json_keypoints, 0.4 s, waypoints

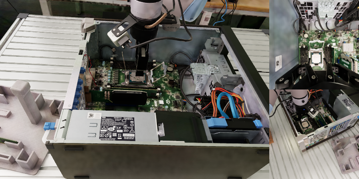R 326 -48 71, 1 0 -100, 100 -1 1, 53. Camera 810 -105 492, -67 7 -73, 2 100 8
{"arm": {"points": [325.2, -47.6, 191.4, 289.8, -47.7, 71.0, 363.1, -48.4, 71.8]}}

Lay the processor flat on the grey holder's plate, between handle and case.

{"arm": {"points": [326.2, -49.8, 153.9, 289.9, -49.7, 33.9, 362.2, -50.4, 33.8]}}
